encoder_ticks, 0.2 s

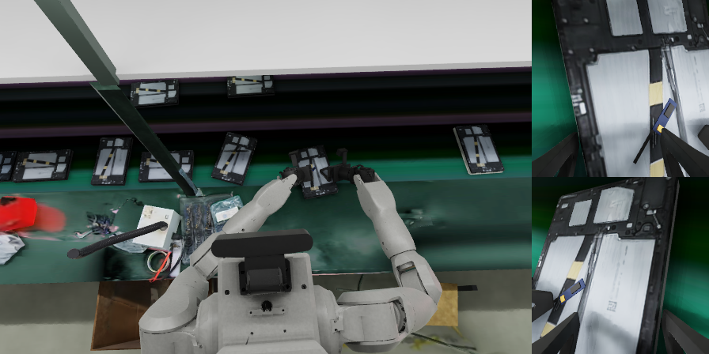R joints -3 -42 14 90 -55 -47 17, 577 -305 39, 49 54 -69, 29 -84 -45, 63. L joints 24 4 -50 -81 85 32 -52, 570 -198 35, 41 -40 -82, -5 -91 42, 64. Camera 54 -10 1296, 38 -1 -93, -7 -100 -2
2019,1567,2212,3074,1419,1516,2238,63,2319,2089,1482,1130,3017,2414,1452,64

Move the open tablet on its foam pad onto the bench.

2020,1563,2211,3073,1420,1528,2256,63,2320,2086,1481,1123,3020,2417,1463,63
